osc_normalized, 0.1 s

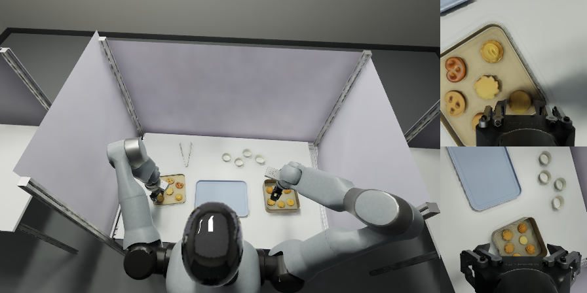R 390 -254 291, 31 2 -95, 90 -32 29, 102. L 408 348 13, 0 0 -100, -94 35 0, 50. Camera -142 -19 1387, 56 3 -83, 6 -100 1

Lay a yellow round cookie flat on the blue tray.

[0.000, 0.000, 0.000, 0.000, 0.000, 0.000, -1.00, 0.002, 0.000, 0.012, 0.000, 0.000, 0.000, 0.03]
